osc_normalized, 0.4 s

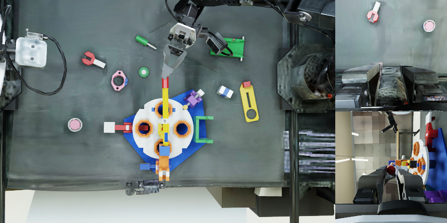R -11 -34 155, -94 33 1, -2 -1 -100, 16. L -7 287 241, 0 -8 -100, -100 0 0, 26. Camera -122 0 852, 3 -6 -100, 0 -100 6

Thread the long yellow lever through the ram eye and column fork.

[-0.006, 0.004, 0.003, 0.000, 0.000, 0.000, 1.00, 0.000, 0.000, 0.000, 0.000, 0.000, 0.000, 0.18]
